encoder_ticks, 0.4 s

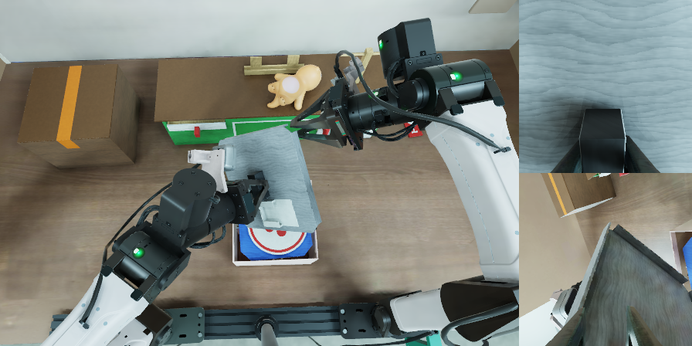R joints 10 95 99 -71 -53 43, 324 -54 324, 9 83 -56, -31 -51 -80, 21. L joints -36 57 44 -18 15 -45, 248 23 239, 53 -68 -51, -21 -69 69, 20. Camera 68 28 791, 35 -1 -94, -3 -100 0
2165,3127,3180,1235,1447,2532,21,1635,2700,2543,1845,2213,1535,20

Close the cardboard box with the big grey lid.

2105,3001,3025,1265,1582,2284,22,1560,2820,2741,1598,2120,1540,9
